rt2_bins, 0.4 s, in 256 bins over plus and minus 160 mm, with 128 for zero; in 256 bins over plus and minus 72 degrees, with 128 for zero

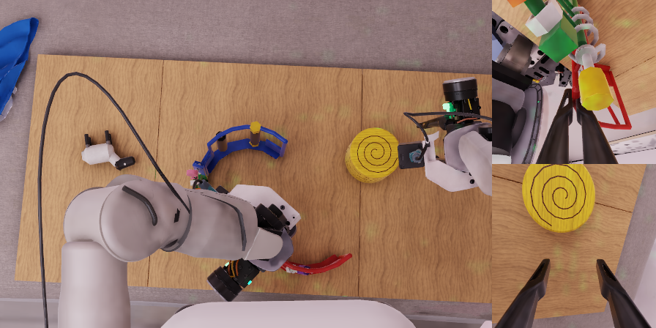R 333 -223 117, 23 35 -91, 95 11 29, 41. L 183 -14 125, -16 -21 -97, 70 -71 4, 6. Camera 141 26 1058, 18 0 -98, -3 -100 0

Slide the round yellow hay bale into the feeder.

0 128 128 128 128 128 128 0 127 130 126 128 128 118 255
